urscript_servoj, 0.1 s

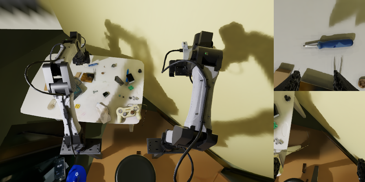R joints -12 77 99 -84 -7 -11, 278 -265 312, 47 3 -88, 1 -100 -3, 94. L joints 5 130 112 -53 1 -7, 517 272 80, 32 2 -95, 18 -98 4, 42. Camera -137 -45 862, 49 -3 -87, -1 -100 3
servoj([-0.2159, 1.3486, 1.7239, -1.4691, -0.1247, -0.1922]) # right
rq_move(0) # right
servoj([0.0814, 2.2622, 1.9505, -0.9265, 0.0114, -0.1139]) # left
rq_move(141) # left

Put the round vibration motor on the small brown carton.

servoj([-0.0123, 2.2023, 1.9148, -0.8639, -0.0649, -0.2333]) # left
rq_move(140) # left
